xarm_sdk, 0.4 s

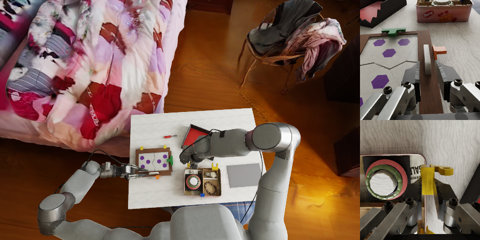R 388 -25 130, 3 13 -99, 100 -10 1, 16. L 375 226 80, 0 -90 -43, -100 0 0, 19. Camera 49 49 1391, 44 -2 -90, -6 -100 -1
right.set_servo_cartesian([388.5, -25.1, 129.7, 179.2, -7.5, 84.6])
right.set_gripper_position(138)
left.set_servo_cartesian([375.2, 225.8, 79.7, 179.8, -64.7, -89.8])
left.set_gripper_position(159)

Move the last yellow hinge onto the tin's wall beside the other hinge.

right.set_servo_cartesian([388.7, -25.0, 130.0, 179.2, -7.5, 84.6])
right.set_gripper_position(0)
left.set_servo_cartesian([374.0, 227.6, 76.7, 179.4, -64.7, -89.4])
left.set_gripper_position(169)
